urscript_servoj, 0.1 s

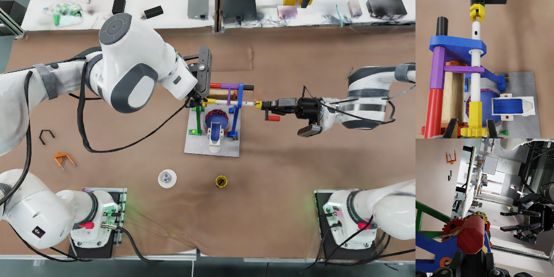R joints 22 -9 -4 -161 112 101 102, 335 -161 283, 10 100 0, -21 2 98, 25. L joints -38 -13 -13 -132 -19 144 59, 344 55 343, 15 -42 -90, -98 9 -20, 30. Camera -10 28 930, 33 2 -94, 0 -100 -3
servoj([0.3925, -0.1500, -0.0643, -2.8096, 1.9513, 1.7714, 1.7775]) # right
rq_move(179) # right
servoj([-0.6671, -0.2334, -0.2188, -2.3015, -0.3360, 2.5049, 1.0266]) # left
rq_move(166) # left

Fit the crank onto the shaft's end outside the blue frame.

servoj([0.3973, -0.1365, -0.0599, -2.7976, 1.9591, 1.7738, 1.7781]) # right
rq_move(255) # right
rq_move(168) # left
